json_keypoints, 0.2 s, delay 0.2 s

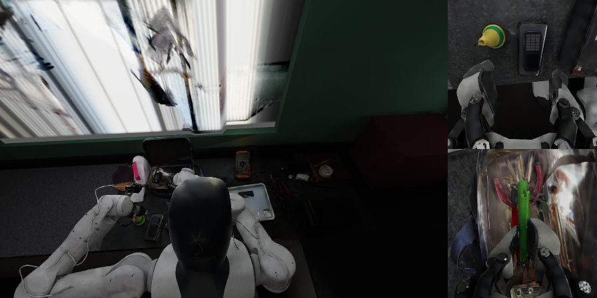R 543 266 74, 36 62 -69, 93 -27 25, 10. L 307 342 194, 30 -3 -95, -9 -100 0, 63. Camera -126 -67 1145, 65 -3 -76, -6 -100 -1
{"right": {"points": [499.8, 191.7, 157.4, 529.5, 270.2, 70.4, 557.4, 262.2, 77.8]}, "left": {"points": [270.1, 345.3, 308.8, 302.8, 300.7, 194.4, 310.4, 383.7, 194.6]}}

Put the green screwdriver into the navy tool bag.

{"right": {"points": [500.3, 191.5, 157.2, 521.7, 272.4, 68.2, 564.7, 260.4, 79.5]}, "left": {"points": [270.2, 345.4, 308.7, 302.9, 300.8, 194.3, 310.5, 383.9, 194.5]}}
